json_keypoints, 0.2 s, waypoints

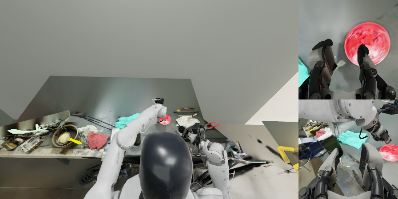R 393 -155 236, 59 81 -1, 78 -57 -26, 37. L 632 -54 63, 50 -10 -86, -19 -98 0, 40. Camera -56 41 1047, 66 -1 -75, 1 -100 2
{"right": {"points": [322.3, -252.4, 236.7, 370.6, -139.0, 243.3, 415.4, -171.8, 228.2]}, "left": {"points": [572.4, -41.9, 166.1, 626.6, -83.6, 63.0, 638.1, -24.6, 62.7]}}

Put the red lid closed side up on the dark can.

{"right": {"points": [322.3, -252.2, 236.6, 370.9, -139.1, 243.0, 415.0, -171.4, 228.2]}, "left": {"points": [571.3, -39.5, 140.2, 624.9, -80.9, 36.7, 636.4, -22.0, 36.4]}}
